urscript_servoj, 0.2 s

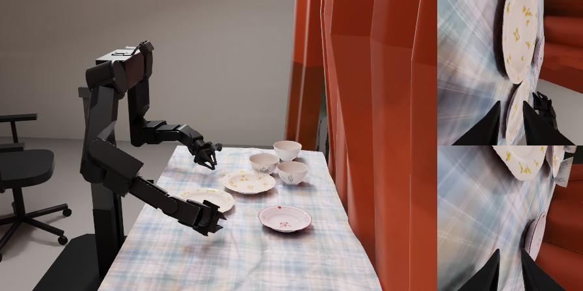R joints -19 58 40 -62 47 -8 -48, 434 -419 48, 54 65 -53, 35 40 85, 25. L joints -4 -12 -25 110 89 36 -22, 356 21 68, 62 -65 -44, 30 -31 90, 26. Camera 566 -1766 813, -10 93 -34, 99 10 0
servoj([-0.3230, 1.0064, 0.7028, -1.0881, 0.8257, -0.1329, -0.8337]) # right
rq_move(192) # right
servoj([-0.0642, -0.2014, -0.4404, 1.9233, 1.5573, 0.6293, -0.3919]) # left
rq_move(189) # left

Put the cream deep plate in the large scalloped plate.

servoj([-0.4175, 0.9618, 0.6721, -1.1553, 0.7970, 0.0673, -0.6574]) # right
rq_move(188) # right
servoj([-0.0514, -0.1956, -0.3553, 1.9521, 1.5830, 0.6768, -0.3674]) # left
rq_move(188) # left
